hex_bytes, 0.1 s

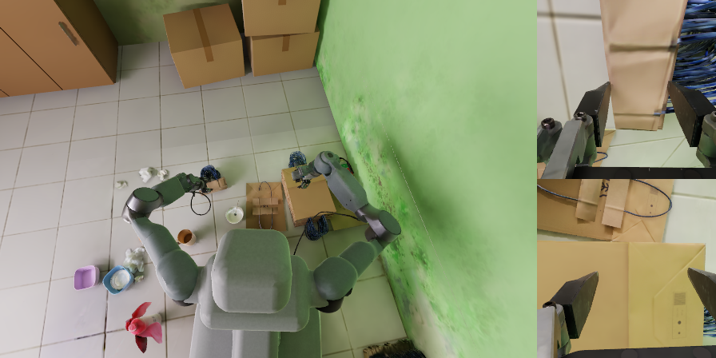R 171 1272 541, -32 94 11, -27 -20 94, 74. L -321 1457 583, 28 91 32, -33 -22 92, 47. Camera 1550, 2 92 40, 100 -2 0

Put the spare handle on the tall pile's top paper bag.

86880F82A80080080045B7A280C7748008008009CB
